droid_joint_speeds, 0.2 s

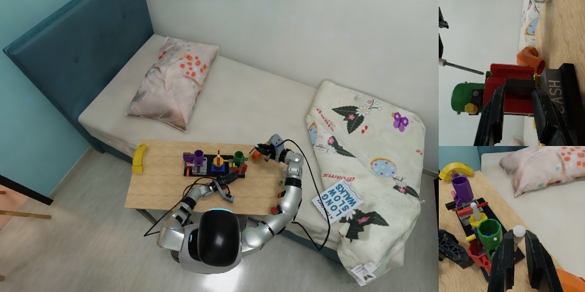R joints -88 -66 68 53 65 11 73, 402 -171 325, 49 82 -31, 86 -51 2, 12. L joints -32 0 -23 35 83 -30 21, 327 -89 167, 53 -85 4, 1 -4 -100, 28. Camera -105 -14 1226, 48 1 -87, 6 -100 2

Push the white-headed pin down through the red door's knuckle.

[0.00, 0.00, 0.00, 0.00, 0.00, 0.00, 0.00, 1.00, -0.01, 0.00, -0.01, 0.03, 0.01, 0.01, 0.04, 1.00]
